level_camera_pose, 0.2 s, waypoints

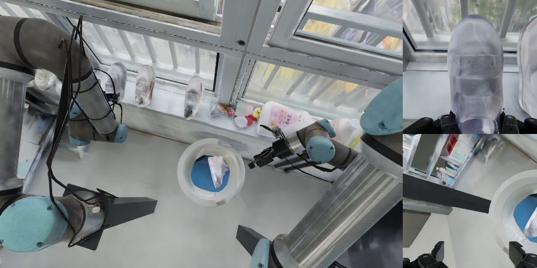R 210 927 139, -74 60 -30, 43 77 47, 88. L -434 997 488, 14 81 57, 97 1 -25, 52. Camera 1097, 0 96 27, 100 0 0
R552732285426560470543577547088 L391749372514581557597501475052

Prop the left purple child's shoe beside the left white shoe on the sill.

L391750372514581557597501475012
